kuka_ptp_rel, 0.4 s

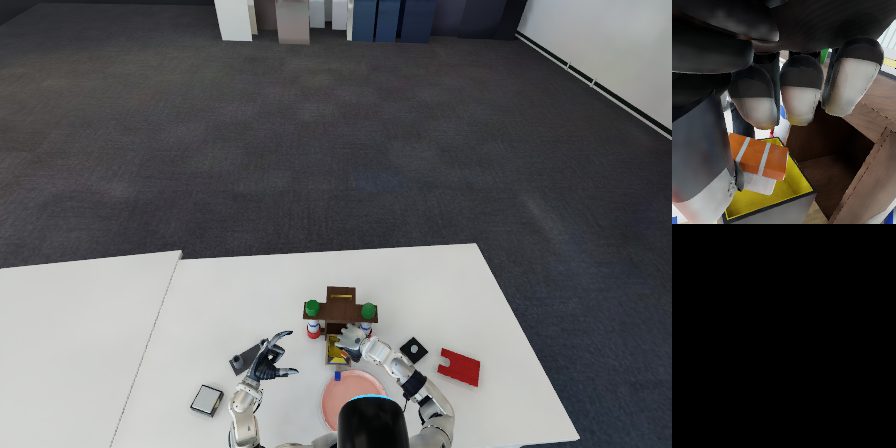R joints -37 -29 38 -6 -56 -9 42, 312 3 117, 9 -4 -100, -61 -79 -2, 18, tips -10 -83 123, -12 -113 123, -1 -82 78, 13 -84 73, 29 -89 66. L joints 10 24 30 -38 -22 26 -40, 246 146 260, 15 -96 24, 96 20 20, 74, tips 12 42 135, 11 137 134, 20 80 82, 32 83 75, 44 86 63. Camera -127 66 1125, 68 -3 -73, -1 -100 3

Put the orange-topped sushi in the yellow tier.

R: PTP_REL {A1 -2.65, A2 7.90, A3 3.06, A4 6.88, A5 -6.39, A6 8.12, A7 1.68}
R: GRIP(0.0)
L: GRIP(76.8)
